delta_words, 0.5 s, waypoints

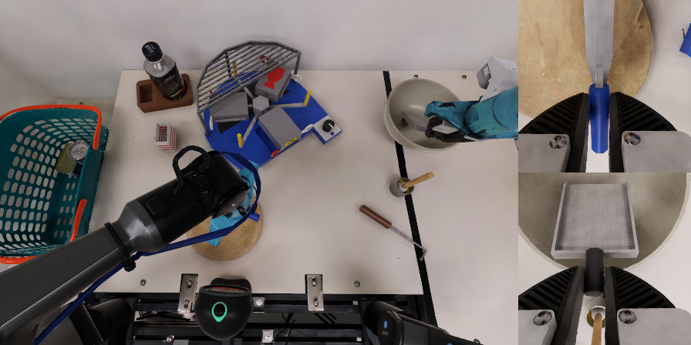R 378 456 227, 6 97 23, 95 1 -30, 16. L -42 526 81, 3 100 4, 46 -5 88, 15. Camera 588, 0 95 30, 100 0 0

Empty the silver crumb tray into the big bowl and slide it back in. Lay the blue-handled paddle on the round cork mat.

R left 3 up 3 near 9 tipaway 6 tipright 2 close 16 L down 27 near 3 tipnear 1 tipleft 2 close 15
